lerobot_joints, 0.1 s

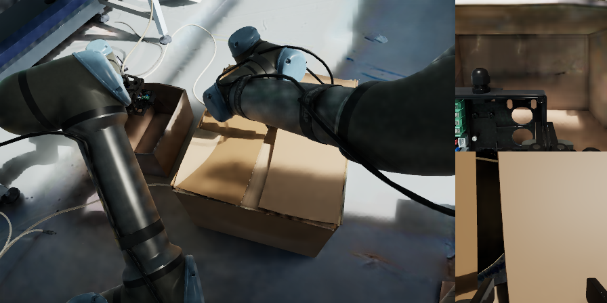R joints -49 -123 -89 -77 79 57, 552 -65 424, -9 -37 -93, -23 -90 38, 87. L joints -65 -148 -71 -49 90 -232, 750 509 265, 0 -1 -100, -97 23 0, 4. Camera 8 9 1158, 52 10 -85, 5 -99 -9
{"right_j1.pos": -48.6, "right_j2.pos": -122.7, "right_j3.pos": -89.0, "right_j4.pos": -76.9, "right_j5.pos": 79.3, "right_j6.pos": 57.4, "right_grip.pos": 100, "left_j1.pos": -65.1, "left_j2.pos": -147.7, "left_j3.pos": -71.5, "left_j4.pos": -49.5, "left_j5.pos": 90.4, "left_j6.pos": -231.8, "left_grip.pos": 5}

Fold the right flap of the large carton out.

{"right_j1.pos": -48.6, "right_j2.pos": -122.9, "right_j3.pos": -89.0, "right_j4.pos": -76.9, "right_j5.pos": 79.4, "right_j6.pos": 57.4, "right_grip.pos": 100, "left_j1.pos": -65.1, "left_j2.pos": -147.7, "left_j3.pos": -71.4, "left_j4.pos": -49.6, "left_j5.pos": 90.5, "left_j6.pos": -232.0, "left_grip.pos": 1}
